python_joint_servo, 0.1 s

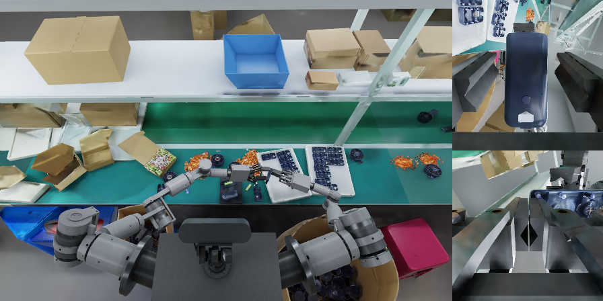R joints 106 -75 -67 -35 114 90 77, 486 -276 220, 36 93 8, -90 32 30, 1. L joints 39 111 -61 -33 -99 33 -15, 466 -239 236, 9 -97 -22, 26 -19 95, 56. Camera -162 -30 1439, 54 1 -84, 0 -100 -1
right.servo_j([1.856, -1.312, -1.172, -0.617, 1.983, 1.567, 1.336])
right.gripper.move(0.001)
left.servo_j([0.678, 1.932, -1.066, -0.577, -1.721, 0.584, -0.259])
left.gripper.move(0.056)

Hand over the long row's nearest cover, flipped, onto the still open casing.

right.gripper.move(0.000)
left.gripper.move(0.053)
